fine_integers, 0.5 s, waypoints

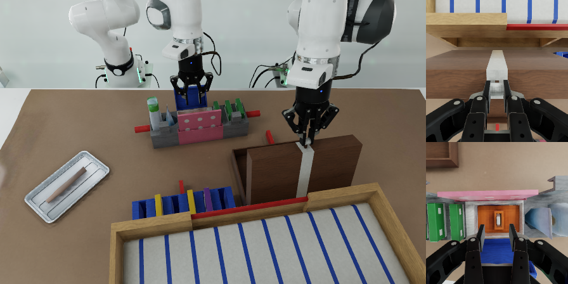R 344 -72 148, 29 3 -96, 15 -99 1, 40. L 608 225 273, 33 6 -94, 16 -99 -1, 19. Camera 1060 -13 860, -60 1 -80, 1 100 0
34439,-7193,14801,-30870,-2335,-4587,4043,60797,22487,27338,-30499,-2479,-5344,1888

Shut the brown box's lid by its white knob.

26444,-9030,18806,-30803,-2720,-4126,3973,53173,21387,24180,-30531,-2403,-5355,0
